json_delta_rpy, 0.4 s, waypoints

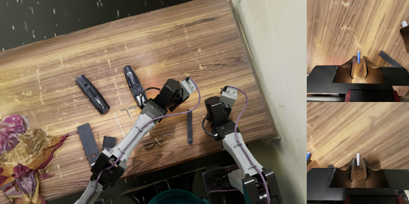R 266 -324 18, 47 -30 -83, -54 -84 0, 27. L 364 -179 22, 24 -59 -77, -93 -38 0, 27. Camera 187 -36 1438, 13 -3 -99, -25 -97 0

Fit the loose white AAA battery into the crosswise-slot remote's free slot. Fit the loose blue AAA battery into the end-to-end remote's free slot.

{"right": {"position": {"x": -0.3, "y": 1.0, "z": -2.1}, "rotation": {"roll": 0.2, "pitch": 0.5, "yaw": 0.0}}, "left": {"position": {"x": -1.6, "y": 1.3, "z": -3.7}, "rotation": {"roll": 0.5, "pitch": 0.5, "yaw": 0.1}, "grip": 0.32}}
